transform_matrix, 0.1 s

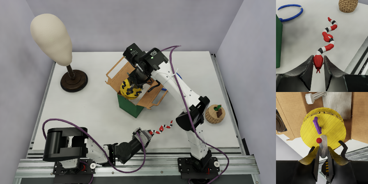R 322 11 254, 36 10 -93, -66 -68 -33, 16. L 133 -70 111, 66 -75 -7, -75 -65 -7, 21. Camera -154 3 952, 53 -1 -85, -1 -100 1
right matrix: 0.664 -0.657 0.356 0.322 -0.726 -0.680 0.102 0.011 0.175 -0.326 -0.929 0.254; gripper: 0.016
left matrix: -0.005 -0.755 0.656 0.133 -0.103 -0.652 -0.751 -0.070 0.995 -0.072 -0.075 0.111; gripper: 0.021

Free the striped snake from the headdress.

right matrix: 0.644 -0.668 0.374 0.322 -0.737 -0.672 0.068 0.012 0.206 -0.319 -0.925 0.249; gripper: 0.000
left matrix: -0.006 -0.754 0.657 0.133 -0.103 -0.653 -0.750 -0.070 0.995 -0.072 -0.074 0.111; gripper: 0.016
